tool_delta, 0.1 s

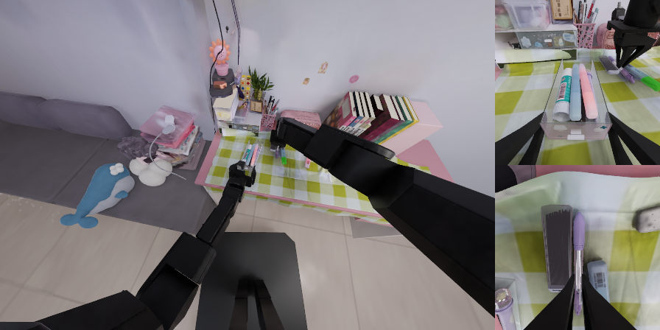R 162 576 450, 3 99 11, 98 0 -20, 8. L -4 563 327, 30 25 92, 95 0 -31, 71. Base. Camera 598, 0 86 51, 100 0 0

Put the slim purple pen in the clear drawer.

R498500502500500500492 L500500500500500500489 B500500500
